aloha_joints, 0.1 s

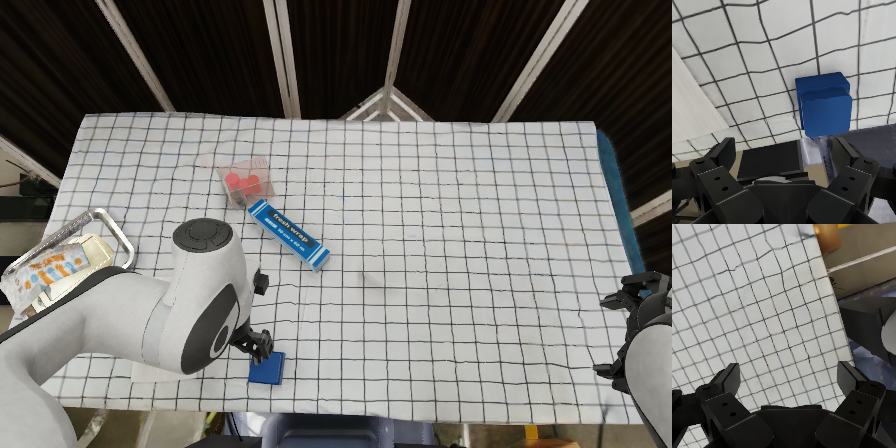R joints -12 -42 -10 -153 -7 111 46, 301 -382 307, 0 0 -100, -95 31 0, 85. L joints -9 -12 -6 -159 -4 125 -45, 268 174 116, -37 7 -93, -21 -98 1, 85. Camera 237 -11 849, 37 1 -93, 4 -100 0
[-0.153, -0.207, -0.104, -2.781, -0.062, 2.189, -0.778, 1.00, -0.210, -0.728, -0.177, -2.670, -0.124, 1.945, 0.796, 1.00]

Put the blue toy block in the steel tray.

[-0.189, -0.191, -0.143, -2.786, -0.125, 2.201, -0.886, 1.00, -0.210, -0.728, -0.177, -2.670, -0.124, 1.945, 0.796, 1.00]
